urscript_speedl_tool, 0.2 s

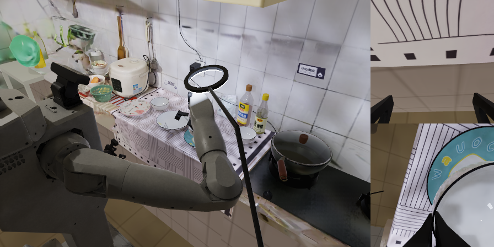R 57 715 966, 3 99 12, 33 -12 94, 3. L -418 1055 1207, 49 48 72, 76 16 -63, 89. Base. Camera 838, 0 56 83, 100 0 0

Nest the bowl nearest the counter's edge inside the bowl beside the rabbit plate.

speedl(in_tool([0.079, 0.125, -0.043, -0.14, 0.00, -0.02]), a=5) # right
rq_move(255) # right
speedl(in_tool([0.000, 0.000, 0.000, 0.00, 0.00, 0.00]), a=5) # left
rq_move(3) # left
set_base([0.000, 0.000, 0.00])
